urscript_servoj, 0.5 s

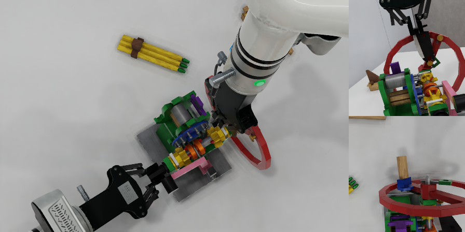R joints 97 88 -160 -46 -58 -76 -73, 358 -26 204, -11 14 -98, -89 -45 4, 8. L joints 6 -110 104 67 66 56 -50, 302 83 99, 48 -81 -33, -88 -44 -20, 16. Camera 165 64 935, 27 -3 -96, -11 -99 0
servoj([1.6938, 1.5377, -2.7872, -0.7989, -1.0046, -1.3314, -1.2712]) # right
rq_move(219) # right
servoj([0.1109, -1.9195, 1.8112, 1.1676, 1.1434, 0.9801, -0.8738]) # left
rq_move(188) # left

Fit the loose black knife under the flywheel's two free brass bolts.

servoj([1.7129, 1.5593, -2.7988, -0.7473, -1.0118, -1.3636, -1.2728]) # right
rq_move(255) # right
servoj([0.1131, -1.9210, 1.8112, 1.1680, 1.1424, 0.9792, -0.8702]) # left
rq_move(255) # left
